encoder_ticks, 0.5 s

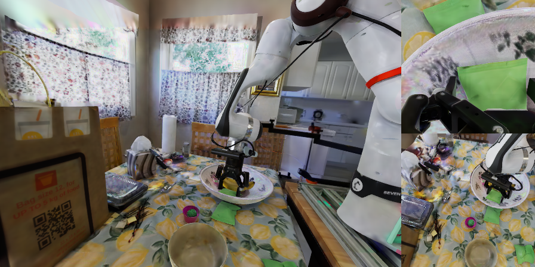R joints -29 31 1 -139 51 154 47, 381 -171 38, 9 33 -94, 82 -56 -12, 87. Camera 413 462 414, 16 -97 -20, -98 -18 8
1715,2395,2060,469,2624,3802,2584,87

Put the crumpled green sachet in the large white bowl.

1770,2237,2020,376,2522,3763,2692,88
